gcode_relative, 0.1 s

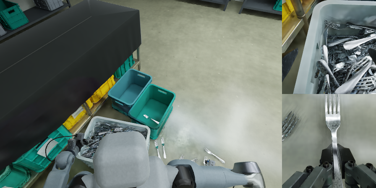R 138 -589 46, 33 -23 -91, -44 -90 7, 8. L 413 337 361, 77 -20 -61, -26 -97 -1, 101. Camera -107 -56 1471, 62 -4 -79, -10 -99 -3

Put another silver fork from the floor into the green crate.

T1 G91 G1 X11.3 Y7.3 Z10.8 A-0.7 B0.6 C0.1 S0.0
